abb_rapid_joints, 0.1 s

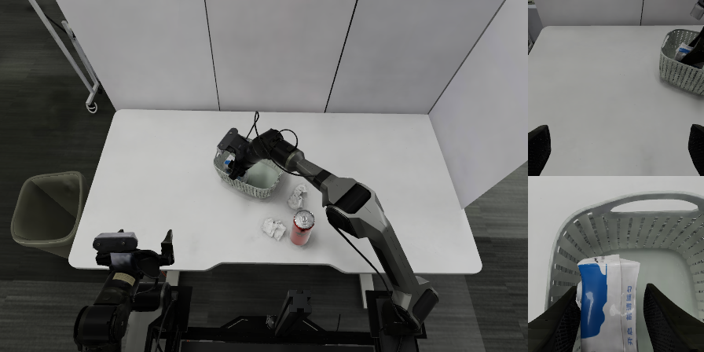R joints 45 141 -125 9 50 -23, 402 140 94, 23 46 -86, 90 -44 0, 43. L joints 2 1 -29 -1 62 1, 113 308 248, 85 2 -53, 3 -100 0, 100. Camera -119 46 931, 50 0 -87, 3 -100 1
T_ROB_R: MoveAbsJ [45.1,140.8,-124.6,9.5,50.1,-23.4], vmax, fine, tool0;
T_ROB_R: g_MoveTo 43.4;
T_ROB_L: MoveAbsJ [2.5,0.7,-28.5,-0.7,61.9,0.9], vmax, fine, tool0;
T_ROB_L: g_MoveTo 99.8;

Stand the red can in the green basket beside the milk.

T_ROB_R: MoveAbsJ [45.0,140.3,-123.8,9.5,50.8,-23.5], vmax, fine, tool0;
T_ROB_R: g_MoveTo 43.5;
